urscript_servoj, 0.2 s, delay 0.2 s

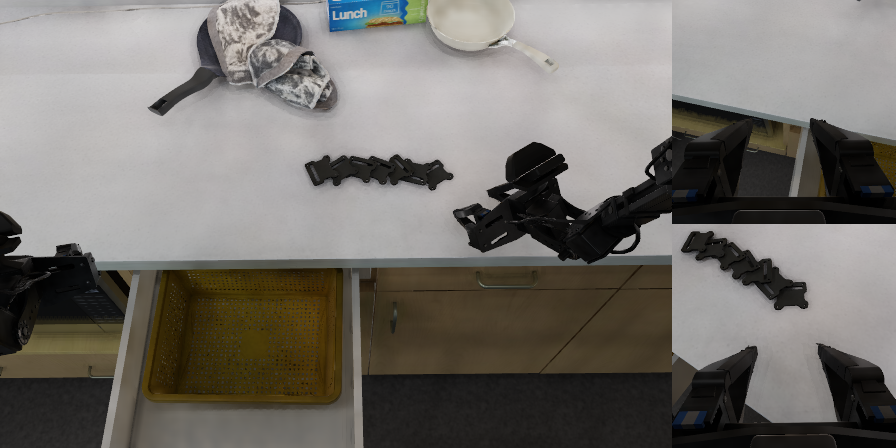R joints 4 44 28 -41 -37 14, 476 -192 51, 66 41 -63, 53 -85 0, 63. L joints 23 21 59 12 -44 -3, 359 406 128, 77 16 -61, 21 -98 0, 58. Camera -15 15 845, 50 1 -87, -1 -100 -2
servoj([0.0684, 0.7745, 0.4969, -0.7116, -0.6482, 0.2457]) # right
rq_move(14) # right
servoj([0.3971, 0.3696, 1.0304, 0.2110, -0.7736, -0.0586]) # left
rq_move(34) # left

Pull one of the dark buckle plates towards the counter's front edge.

servoj([0.0737, 0.8014, 0.4409, -0.7147, -0.6454, 0.2572]) # right
rq_move(17) # right
servoj([0.4086, 0.4106, 0.9968, 0.1943, -0.8063, -0.0494]) # left
rq_move(31) # left
